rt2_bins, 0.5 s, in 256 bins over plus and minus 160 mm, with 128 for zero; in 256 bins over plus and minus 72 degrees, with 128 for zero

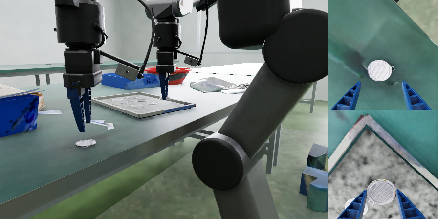R 256 -5 48, 0 0 -100, -48 87 0, 41. L 191 360 51, 0 0 -100, -67 74 0, 55. Camera -237 657 191, 58 -78 -23, -80 -60 0

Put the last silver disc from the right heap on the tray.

0 128 128 124 128 128 131 166 129 128 121 128 128 186 113
